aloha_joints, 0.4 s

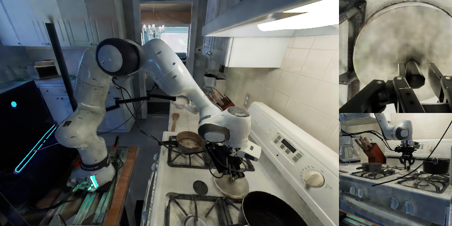R joints 2 24 -9 -116 12 148 -24, 637 -76 37, 15 3 -99, -13 99 1, 28. Camera 348 -495 582, 1 89 -46, 100 -1 0
[0.028, 0.412, -0.160, -2.018, 0.216, 2.590, -0.410, 0.33]

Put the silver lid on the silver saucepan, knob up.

[0.024, 0.419, -0.152, -2.019, 0.227, 2.618, -0.416, 0.00]
